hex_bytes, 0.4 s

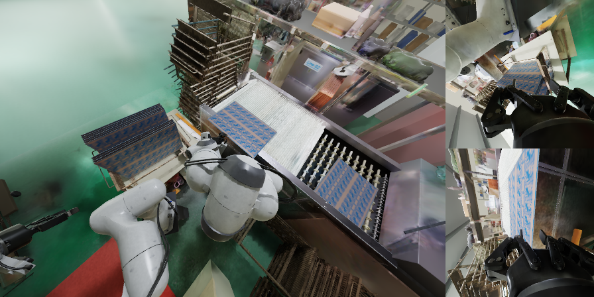R 110 782 504, 63 42 65, -29 91 -30, 47. L -564 665 12, 32 72 61, -88 47 -10, 87. Camera 1104, 11 88 46, 99 -12 0

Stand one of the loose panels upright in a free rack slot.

81B8188A97F484E7F577075086683D7FD8027F7000
